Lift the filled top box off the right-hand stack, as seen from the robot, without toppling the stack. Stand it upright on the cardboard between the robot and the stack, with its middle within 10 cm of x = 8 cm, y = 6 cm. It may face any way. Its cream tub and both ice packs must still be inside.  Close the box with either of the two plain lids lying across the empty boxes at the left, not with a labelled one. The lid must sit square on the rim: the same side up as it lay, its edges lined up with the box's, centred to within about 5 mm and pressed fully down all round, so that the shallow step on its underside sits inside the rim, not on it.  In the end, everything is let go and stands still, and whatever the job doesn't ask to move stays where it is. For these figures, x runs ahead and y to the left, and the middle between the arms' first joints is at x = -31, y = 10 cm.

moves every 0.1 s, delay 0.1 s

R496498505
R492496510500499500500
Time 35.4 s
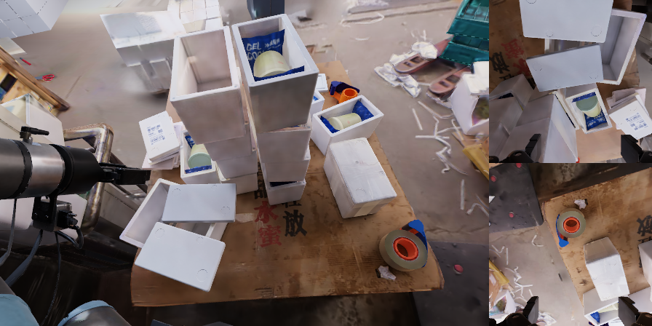C557 R606600272512588547403500525088 L427600314510587548403499523088

R480489525501497500500
R470483538501495500500
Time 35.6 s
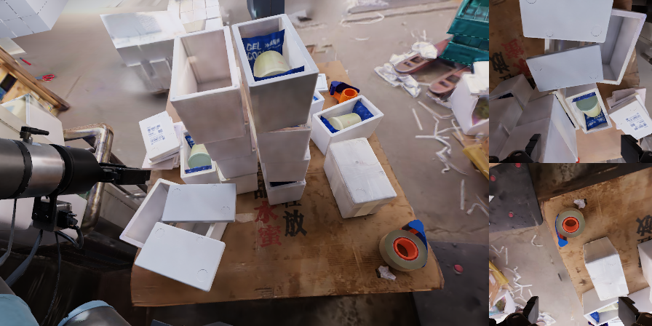C557 R606600273511588547403499524088 L427600314510587548403499523088

R457475554502493500460
R447470566502492500460
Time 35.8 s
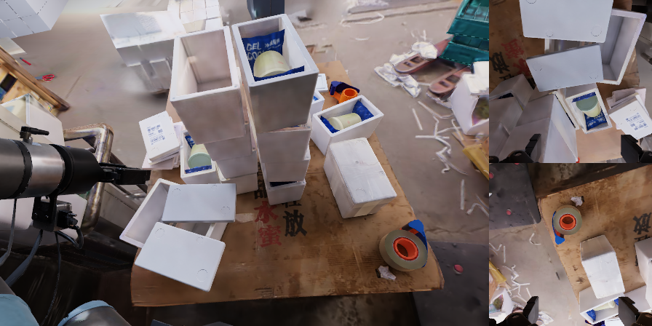C557 R602598277510587547403499523088 L427600314510587548403499523088

R440466575503491499460
R435464580503490499490
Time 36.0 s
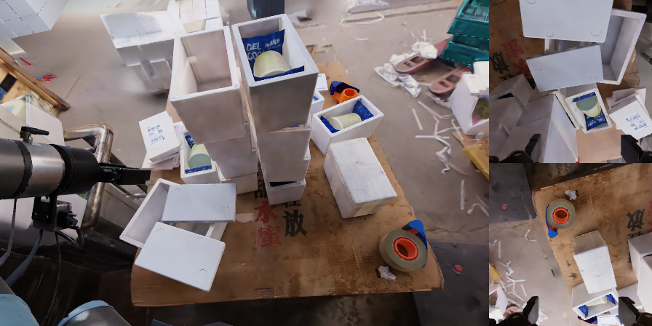C557 R597595284509587548402499519083 L427600314510587548403499523088

R432463583503490499460
R431463584503490500477
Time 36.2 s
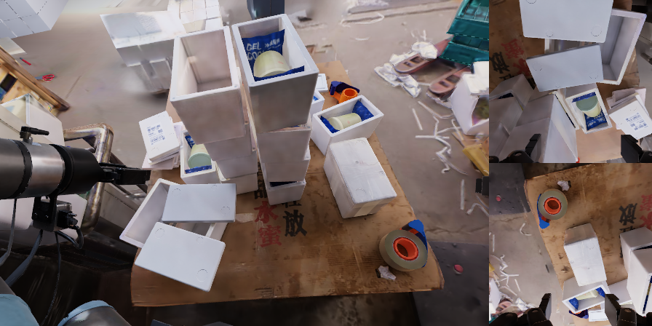C557 R589591294507587550401499515055 L427600314510587548403499523088

R430463585503490500492
R430463585503490500492
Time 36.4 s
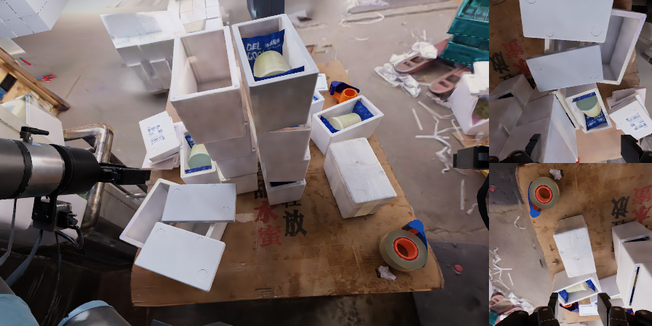C557 R581586304505586551401499511046 L427600314510587548403499523088

R430463585503490500500
R430463585503490500500
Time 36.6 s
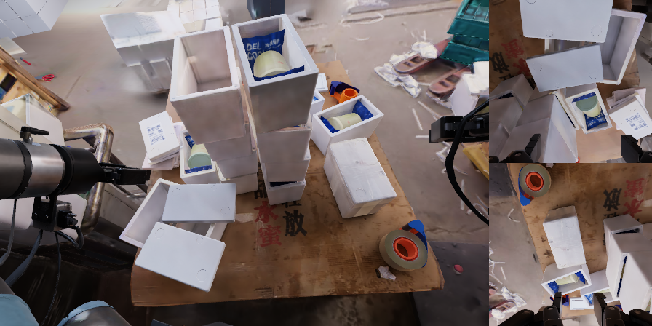C557 R573582314503585552400499507039 L427600314510587548403499523088

R430465585503490499500
R430466585502490499500
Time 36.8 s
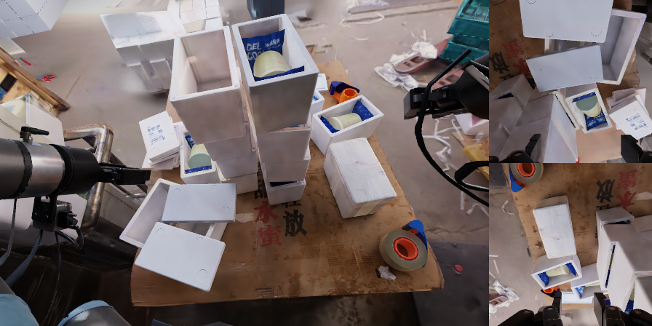C557 R564577324501585553400499503040 L427600314510587548403499523088

R430471585502490499500
R429474586502490500500
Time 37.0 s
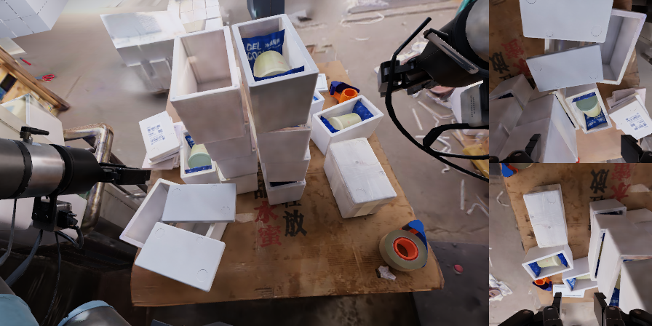C557 R556573334499584554400500498040 L427600314510587548403499523088

R429480586502490500500
R429484587503489500500
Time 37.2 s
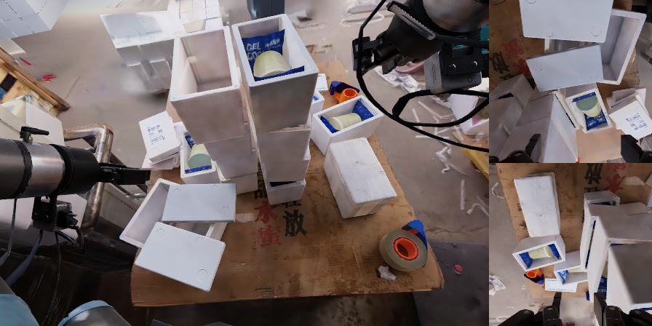C557 R548569345497584555400500494040 L427600314510587548403499523088

R433490581503490500500
R437494576502491500500
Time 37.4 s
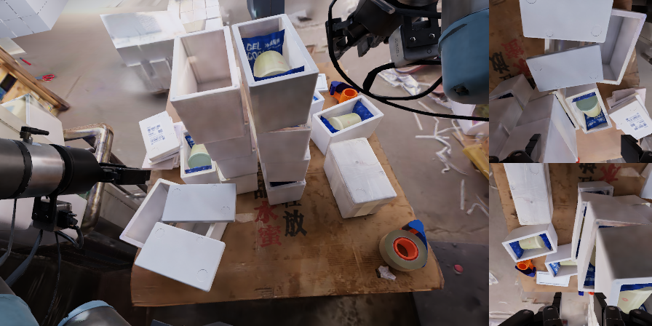C557 R539567355494583555401500490040 L427600314510587548403499523088

R449498561502493500500
R460500547501495500500
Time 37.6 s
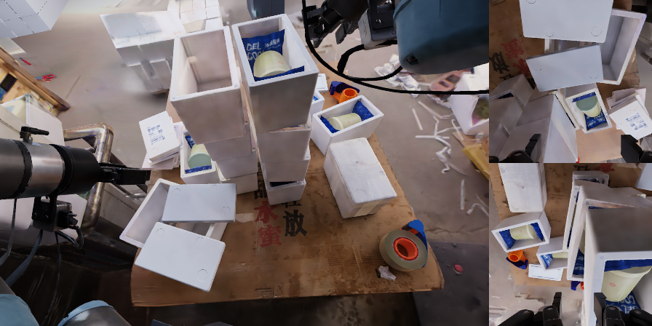C557 R531566364492582556401500486040 L427600314510587548403499523088

R474502530501496500500
R485502518
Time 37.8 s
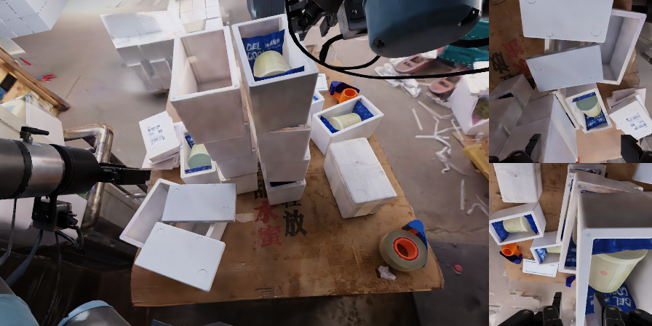C557 R526566370490582556401500483040 L427600314510587548403499523088

R492501509
R496501505
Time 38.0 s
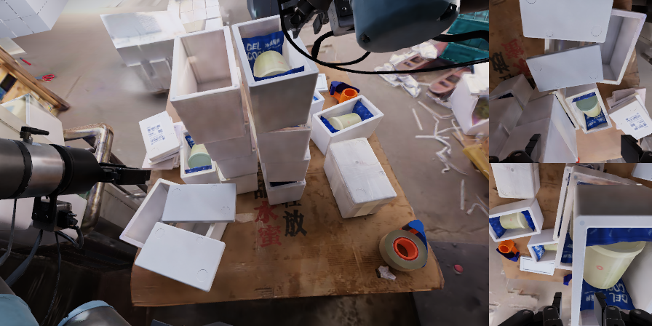C557 R524566373490582557402500482040 L427600314510587548403499523088

R498501502
hold
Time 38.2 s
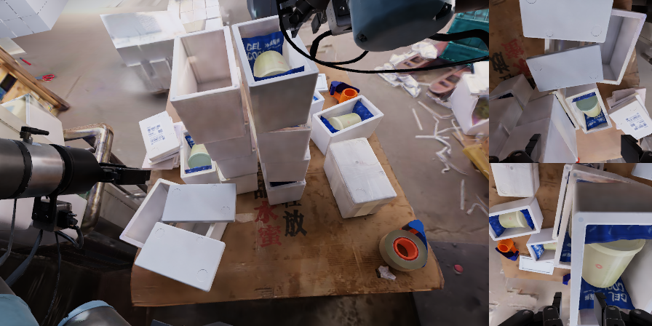C557 R523566374490582557402500482040 L427600314510587548403499523088

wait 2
R500505502
R500509504500501500500
R500518508
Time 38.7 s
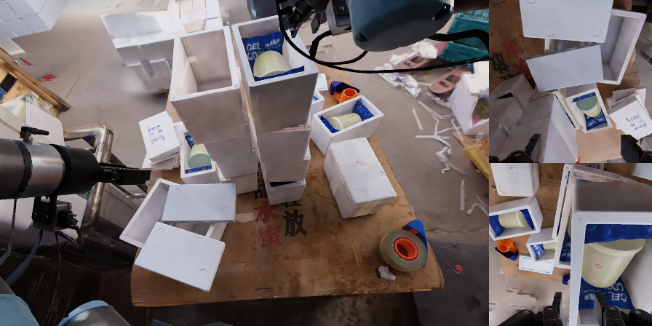C557 R523566374490582557402500482040 L427600314510587548403499523088

R500525512
R499530516
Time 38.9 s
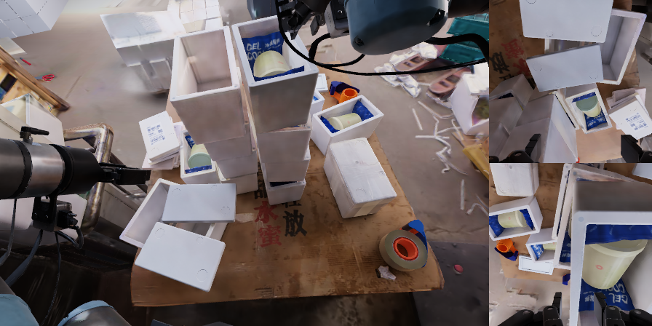C557 R523568375490582557402500482040 L427600314510587548403499523088

R498534519
R498534521
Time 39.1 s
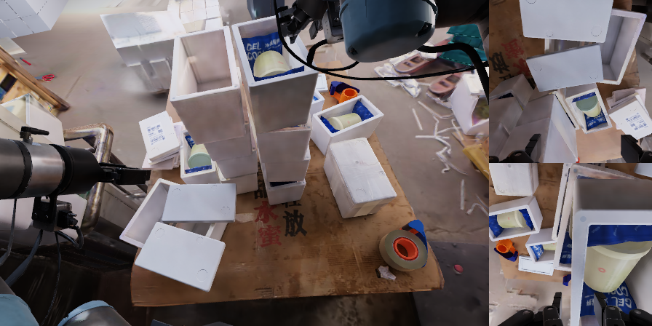C557 R523571376490582557402500482040 L427600314510587548403499523088

R497533521
R498527518
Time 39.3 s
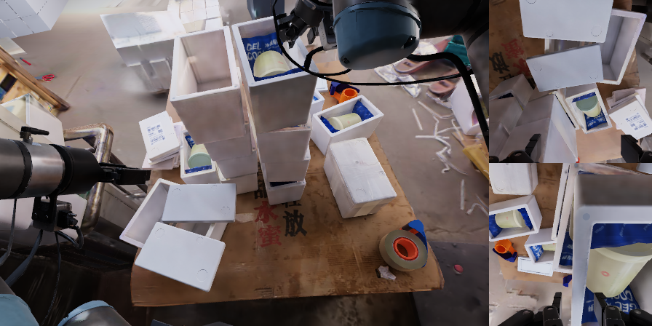C557 R523575379490582557402500482040 L427600314510587548403499523088

R498522514
R499514509500501500460
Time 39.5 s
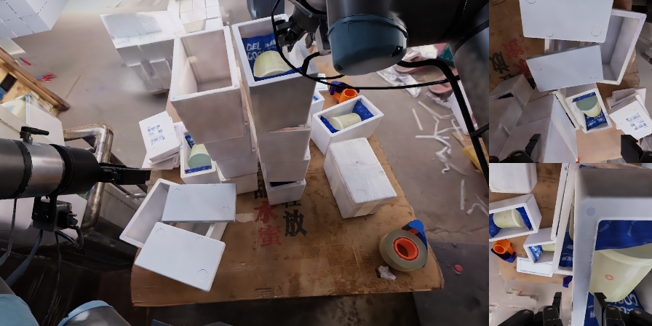C557 R522579381490582557402500482040 L427600314510587548403499523088

R499509506500501500460
R500505503500500500460
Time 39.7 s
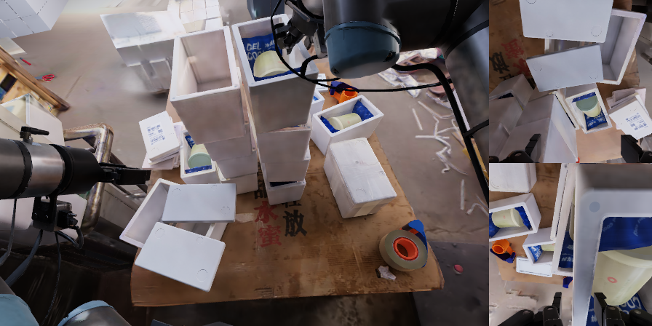C557 R522581382490582557402500482040 L427600314510587548403499523088

R500503502
R500502501499500499470
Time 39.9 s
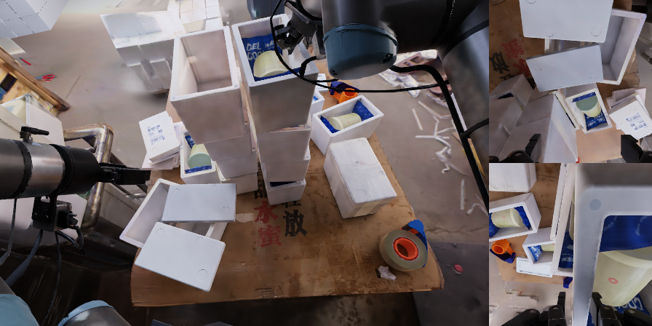C557 R522581383490582557402500483023 L427600314510587548403499523088

R500501501499500499486
R500501501499500500487
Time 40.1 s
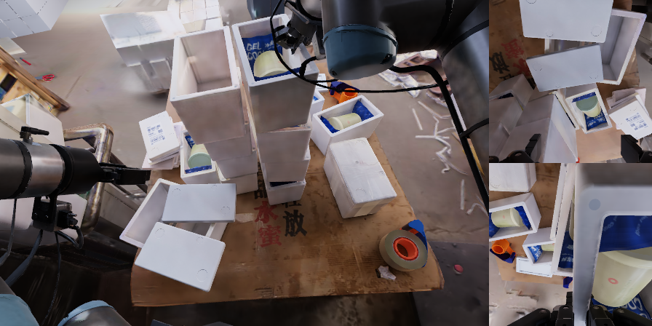C557 R522581383490582557402500482014 L427600314510587548403499523088

R500501500500500500487
R500498500500500502487
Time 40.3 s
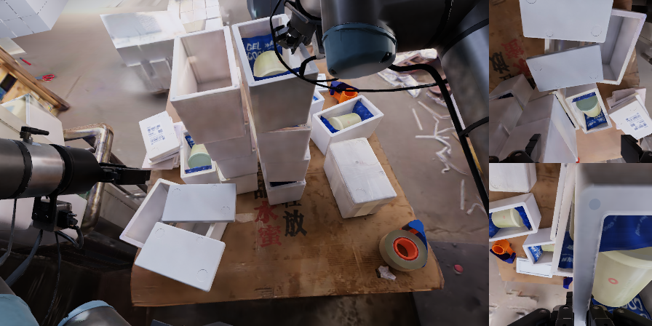C557 R522581383490582557402500482014 L427600314510587548403499523088

R500495500499500504490
R502486499499500506490
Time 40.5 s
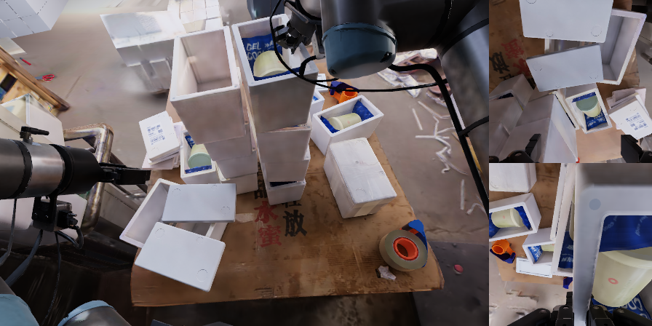C557 R522581383490582557402500482014 L427600314510587548403499523088

R503478497498500508490
R504475497499501506490
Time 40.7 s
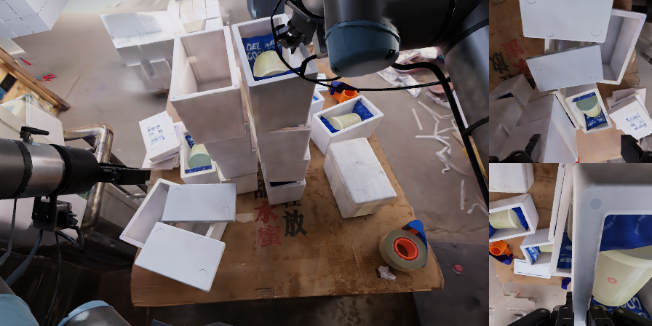C557 R522581383488582556402498482014 L427600314510587548403499523088

R505474496500501505490
R504480497
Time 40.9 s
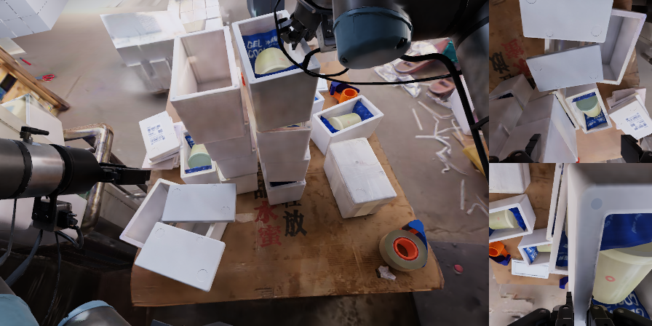C557 R522578383486582555402495482014 L427600314510587548403499523088

R503486498
R502491499
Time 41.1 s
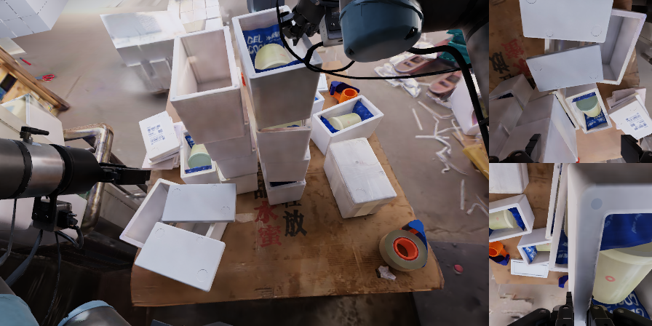C557 R523576382485582555402493483014 L427600314510587548403499523088

R501494500
R501496500
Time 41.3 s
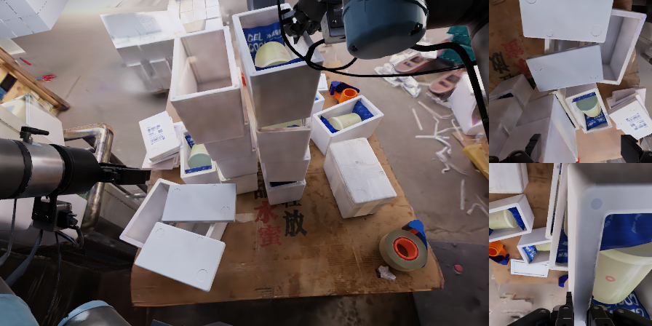C557 R523575382484582555402493483014 L427600314510587548403499523088

R500498500
hold
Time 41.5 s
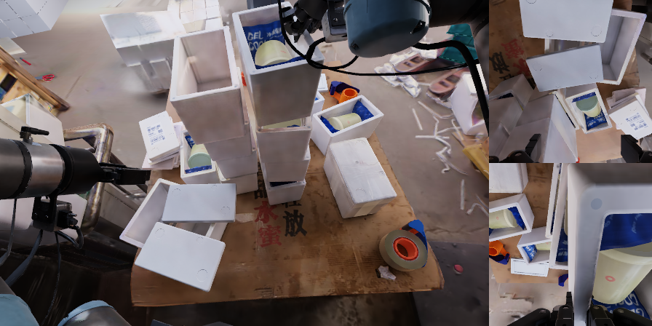C557 R523574382484582556402493483014 L427600314510587548403499523088

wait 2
R501500493
R503500487500499499490
R507500467
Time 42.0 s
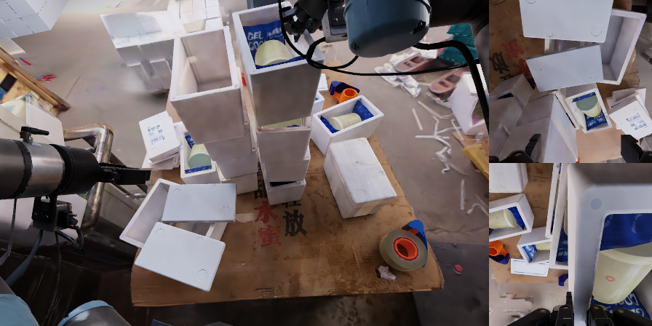C557 R523574382484582556402492483014 L427600314510587548403499523088

R511498449500498499490
R516498427500497500490
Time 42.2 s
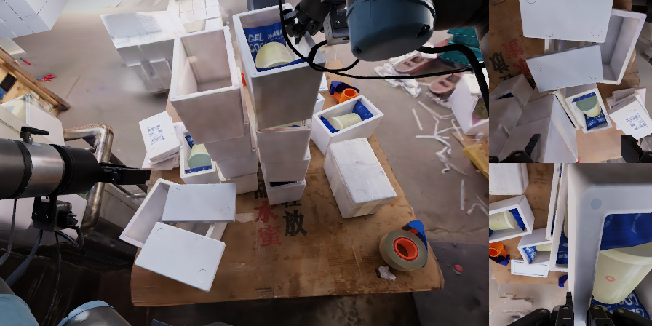C557 R524574379484582555402493483014 L427600314510587548403499523088

R519498410500496500490
R521499399500496500490
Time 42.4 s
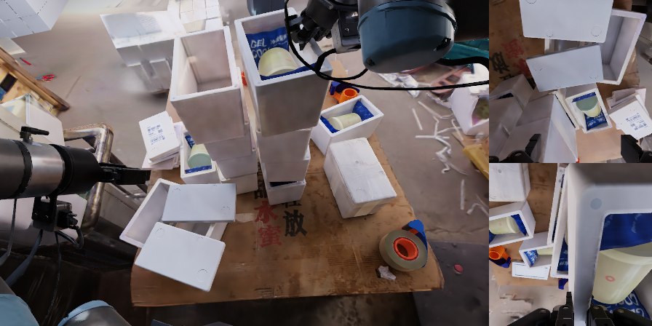C557 R526574371484582555402493482014 L427600314510587548403499523088

R523500392500495500490
R523501389500496500490
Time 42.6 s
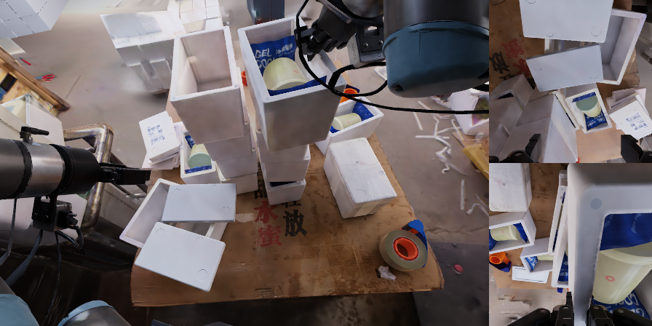C557 R528573359483582555402493480014 L427600314510587548403499523088

R523501388500495500490
R523504390500495500490
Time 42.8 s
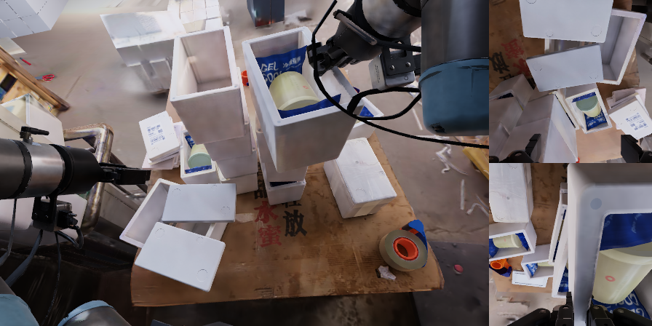C557 R531573346482582555403493478014 L427600314510587548403499523088

R522507393500495500490
R519518404500493500490 L500501499500502500500
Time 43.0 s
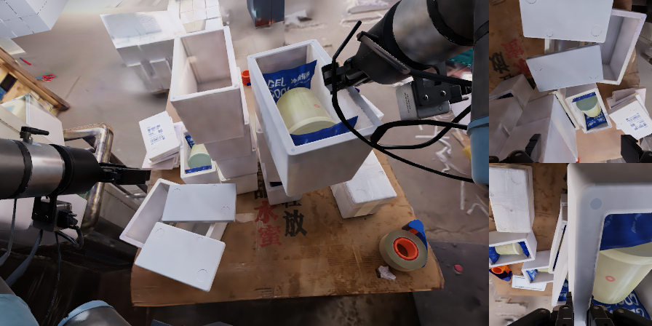C557 R535573333481582554403493476014 L427600314510587548403499523088

R516528414500492500490 L499503498500503500500
R511545431500489500490 L498507496500508501500
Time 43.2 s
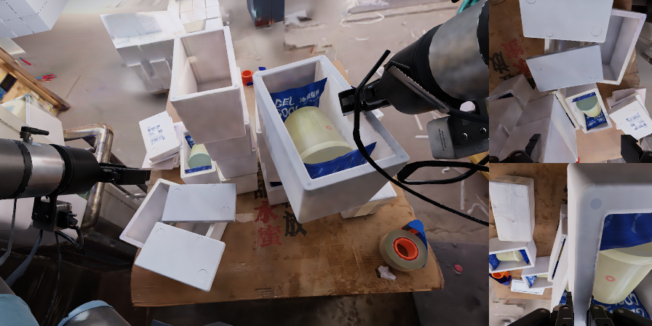C557 R537574321479582554404493474014 L427600314511587548403499523088

R507559445500488500490 L497510494499513501500
R502577464500485500490 L495515491499520502500
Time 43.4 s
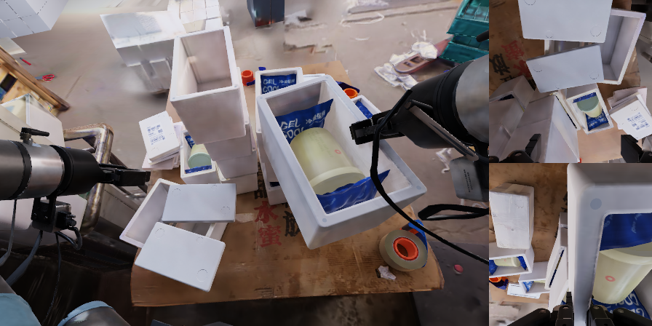C557 R539579312477582553405493470014 L427601314512587548403499526088

R499590479500483500490 L494520488499526502500
R496601490500481500490 L493525485499532502460
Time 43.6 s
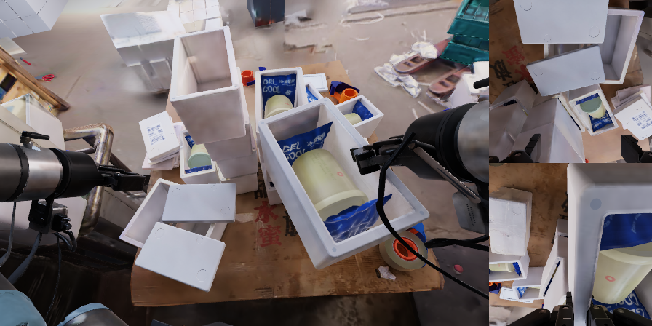C557 R539587307474582551407493465014 L426602313514587546406498533088

R495607497500480500490 L492529483499536502460
R493611500500480500490 L491532482498540503460
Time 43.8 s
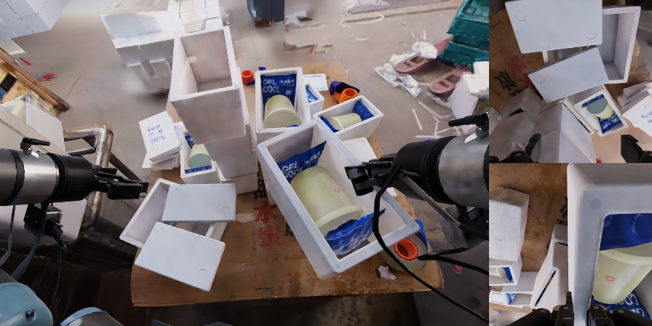C557 R539599305471582549410493458014 L425605311519588544410497544088

R493613502500479500490 L490533481498542503490
R493615503500479500490 L490534481498543503460
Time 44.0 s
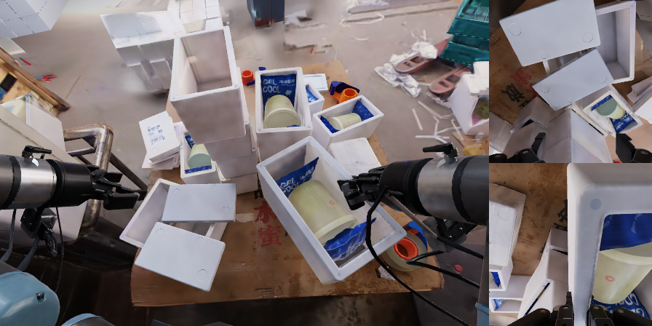C557 R538612305467582547414493450014 L424609309525589539419497558072

R493616503500479500490 L490534480498543503460
R492616503500479501490 L490535479498543503464
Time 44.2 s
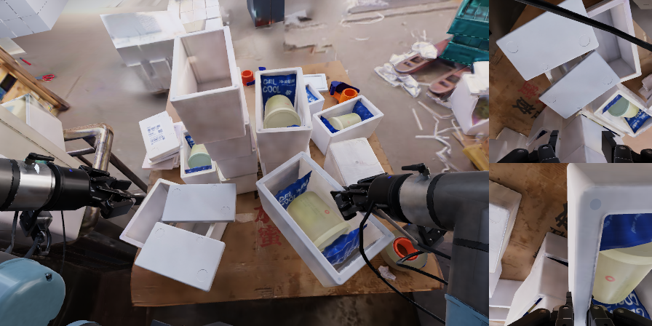C557 R538626306463582544418493443014 L423613307530589533431496572050

R492616503500479501490 L490535479498543502468
R492616503500479501490 L489535479498544502472
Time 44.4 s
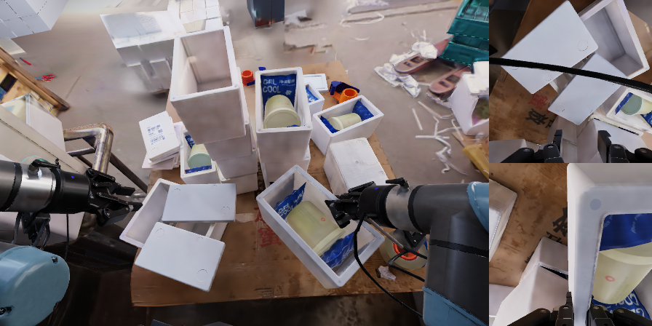C557 R537640307459582540424493436014 L422617304534590527445496583037

R492615503500479500490 L489535479498544502484
R492613502500480500490 L489535479498544502500
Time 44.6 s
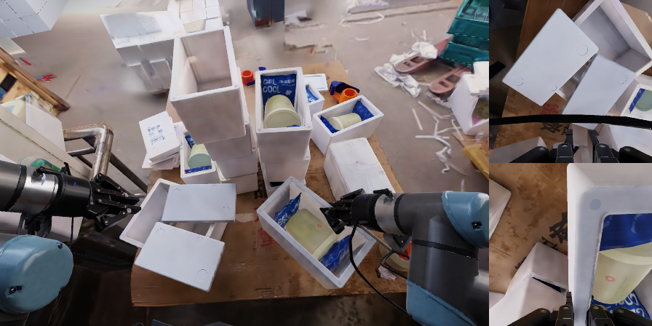C557 R536653307455582537430493429014 L420621302537591519461496592018

R492611502500480500490 L489534479498544503500
R493600501500483500490 L489532480498541503500
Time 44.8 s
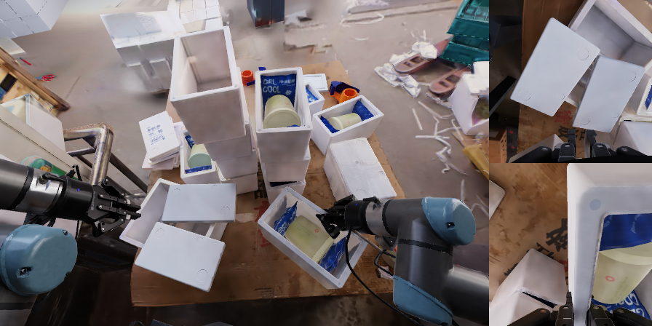C557 R535667308453582533436493424014 L419626299539591511479497598015

R493590500500485500490 L490530481498539502500
R495571500500488501490 L491526483499534502500
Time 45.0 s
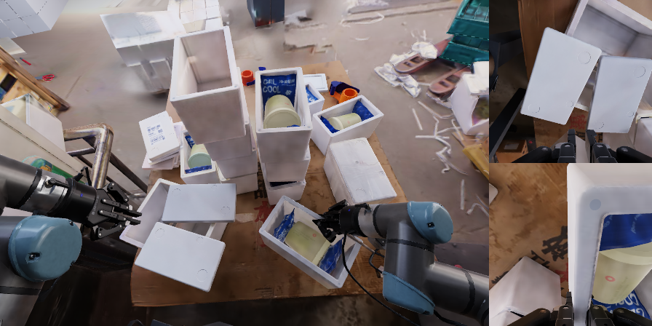C557 R534679308450582529442494419014 L418629296539592504496497600015

R496556499499491501490 L492522486499529502500
R497539499499494501490 L493517489499522501500
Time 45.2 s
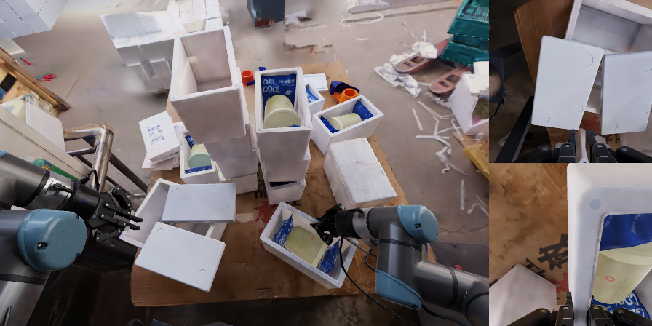C557 R534689309449582527446494416014 L417633294538592497511498599015

R498527499499497500490 L495513492499517501500
R498517499 L497509495499511501500
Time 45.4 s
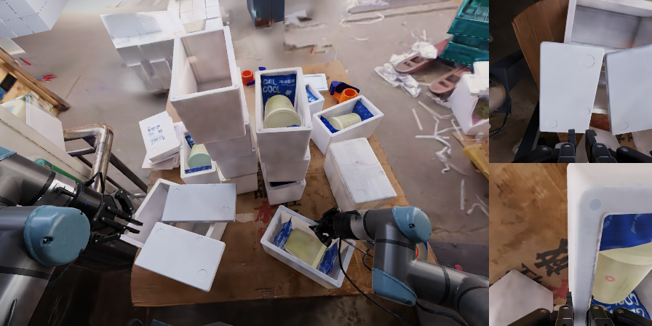C557 R534694309448582525449493414014 L416635293537592493521498598015

R499510498 L498505497499506500500
R499506498 L499503498500503500500
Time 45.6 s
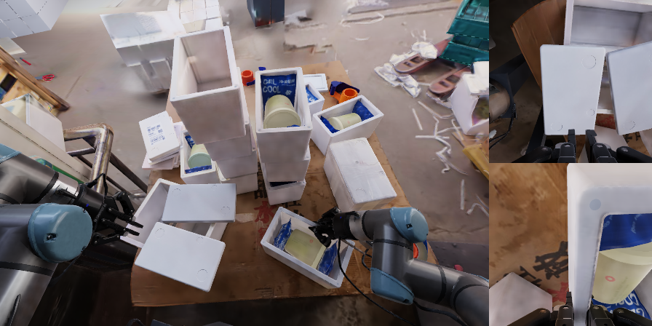C557 R533696309448582525449493414014 L415636292537593491527499596015

R499504498
R499503498
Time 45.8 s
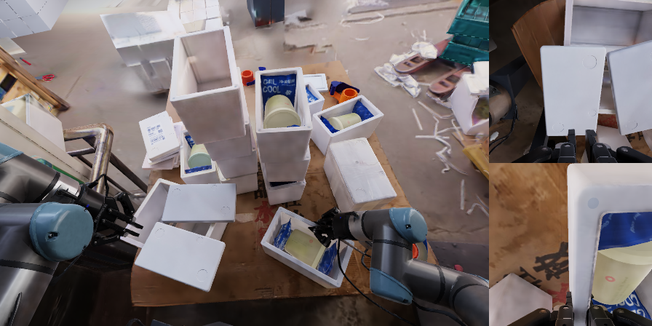C557 R533696309448582525449493414014 L415637292537593490528499596015

R499502498
R499502498
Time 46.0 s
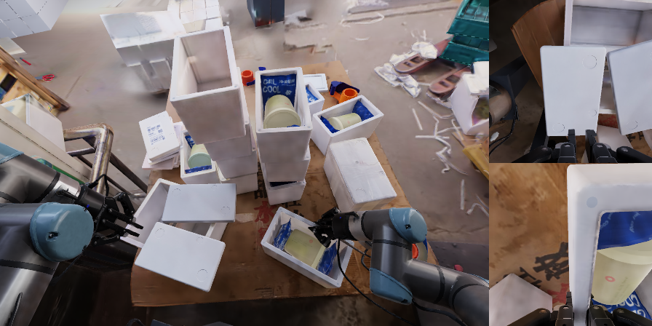C557 R533697309448582525449493414014 L415637292537593490528499596015

R499502498
R499502498
R499502498
R499502498500500500526
R499502498500500500526
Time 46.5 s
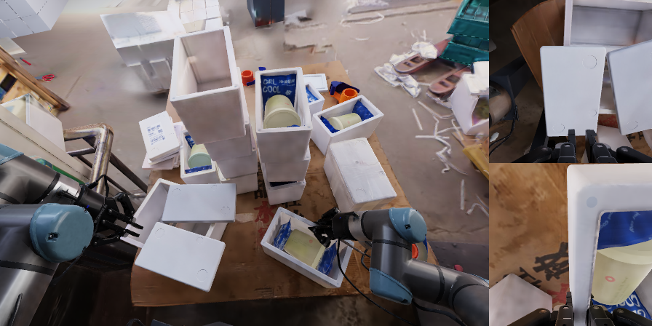C557 R533697309448582525449493414014 L415637292537593490528499596015

R500501498500500500526
R500501499500500500526
